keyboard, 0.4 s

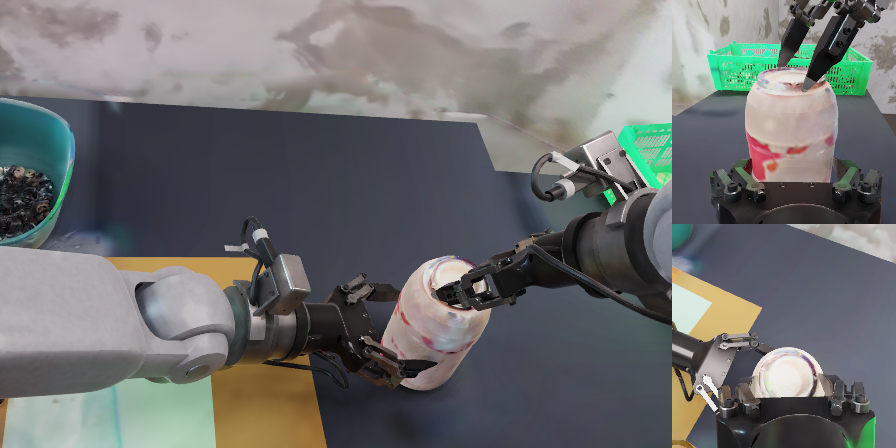R 261 615 459, -31 87 39, 79 1 62, 69. L 244 710 454, 89 34 29, 31 0 -95, 85. Camera 780, 16 76 63, 98 -20 0

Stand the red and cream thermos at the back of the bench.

R> e1 x41 L> d1 f1 s1 x37
